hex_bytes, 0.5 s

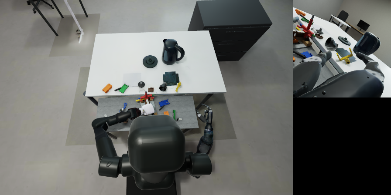R 373 938 323, -68 3 73, 62 -51 59, 46, tips -1 94 169, -4 160 182, -10 98 117, -31 99 119, -48 100 120. L 9 1094 335, -4 98 19, 97 0 23, 21, tips -7 113 157, -6 161 167, 8 110 110, 33 113 109, 41 114 111. Camera 1092, -1 92 40, 100 2 0

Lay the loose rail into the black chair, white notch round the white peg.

8008008008008008006FC8008008008008008008008008008008008008008008007CE82B802800800800FFF800800800800800800800800800800800800800800800
